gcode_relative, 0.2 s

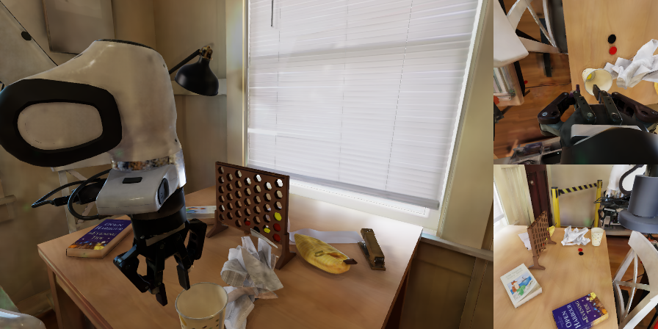R 363 -163 159, 10 0 -100, 100 0 10, 37. Camera 181 -494 446, 70 67 -24, 70 -72 1

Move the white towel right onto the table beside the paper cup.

G91 G1 X-0.1 Y0.3 Z-6.2 A0.0 B0.0 C0.0 S37.0
